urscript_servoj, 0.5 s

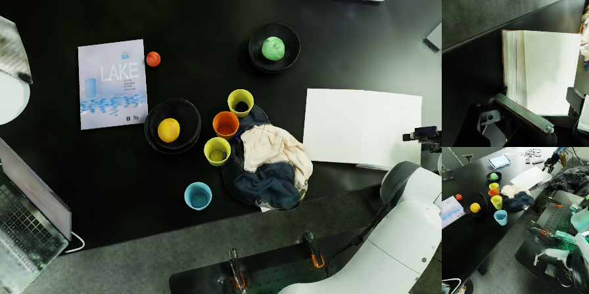R joints -47 70 -20 -62 50 91 -60, 434 -452 36, 23 68 -70, 25 66 71, 88. Camera 123 193 1384, 29 -6 -95, -20 -98 0
servoj([-0.8218, 1.2279, -0.3426, -1.0789, 0.8709, 1.5937, -1.0460])
rq_move(1)

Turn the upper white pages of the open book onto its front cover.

servoj([-0.7794, 1.1590, -0.3437, -1.2095, 0.8732, 1.6519, -1.1000])
